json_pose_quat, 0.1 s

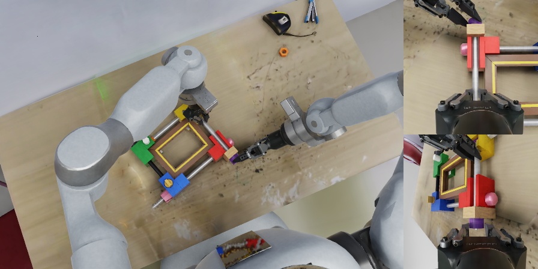R 277 -137 47, 6 76 -65, 19 -64 -74, 30. L 418 -91 46, -25 -7 -97, -27 96 0, 13. Camera 145 41 1239, 20 -9 -98, -42 -91 0
{"right": {"position": [0.277, -0.137, 0.047], "rotation": [0.416, -0.904, -0.075, -0.066], "gripper": 0.030}, "left": {"position": [0.418, -0.091, 0.046], "rotation": [0.131, 0.137, -0.982, 0.018], "gripper": 0.013}}

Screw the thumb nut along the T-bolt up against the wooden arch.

{"right": {"position": [0.281, -0.145, 0.038], "rotation": [0.476, -0.876, -0.058, -0.055], "gripper": 0.021}, "left": {"gripper": 0.000}}
